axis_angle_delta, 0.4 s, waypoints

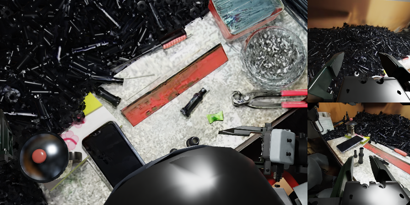R 101 -114 78, 51 83 -23, 85 -53 0, 35. L 287 219 195, 92 -23 -31, -23 -97 4, 82. Camera 114 14 725, 16 -8 -98, -44 -90 0

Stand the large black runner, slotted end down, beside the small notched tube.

right position: 0.1 -0.1 0.1; rotation: 0.29 -0.26 -0.92 0.5; gripper: 3.6
left position: 0.0 0.0 0.0
